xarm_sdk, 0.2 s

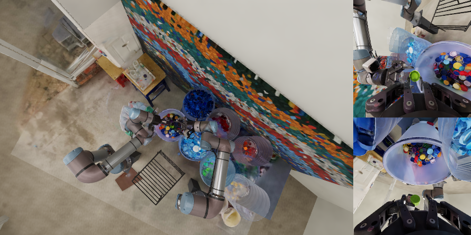R 511 91 345, -34 81 -48, -85 -48 -20, 59. L 511 123 351, 16 -80 -58, -12 56 -82, 29. Camera 476 56 1569, 8 4 -100, 43 -90 0
right.set_servo_cartesian([511.3, 90.6, 344.7, -157.3, 58.5, -41.1])
right.set_gripper_position(572)
left.set_servo_cartesian([510.5, 122.6, 351.3, -125.1, -0.4, -168.3])
left.set_gripper_position(283)

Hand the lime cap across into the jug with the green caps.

right.set_servo_cartesian([508.4, 94.9, 343.7, -157.2, 58.5, -40.9])
right.set_gripper_position(566)
left.set_servo_cartesian([510.5, 122.5, 351.5, -125.1, -0.3, -168.3])
left.set_gripper_position(0)
